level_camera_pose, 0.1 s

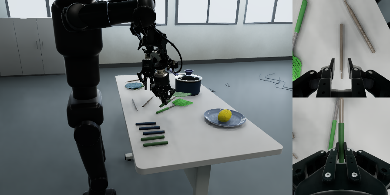R 93 442 1132, 16 96 23, 83 0 -55, 13. L 13 427 1317, -1 99 -17, -93 5 36, 29. Camera 509, 0 35 94, 100 0 0
R523610533516596523583500445013 L503607579499599483407505536029

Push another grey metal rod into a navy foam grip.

R523613534516596522580500440000 L503612579499599483407505536030
